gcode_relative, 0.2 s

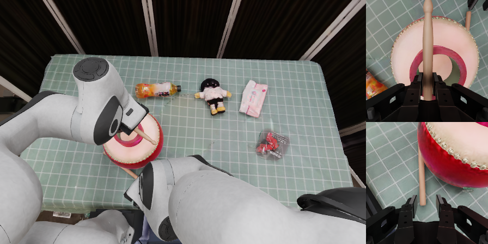R 171 125 87, 32 38 -87, 82 -57 5, 32. L 360 184 201, 0 0 -100, -84 54 0, 15. Camera 131 -9 874, 35 1 -94, 6 -100 1

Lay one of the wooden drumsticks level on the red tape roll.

T1 G91 G1 X-1.6 Y5.3 Z-1.9 A0.0 B-0.1 C1.6 S31.5
T2 G91 G1 X0.0 Y0.0 Z0.0 A0.0 B0.0 C0.0 S0.0
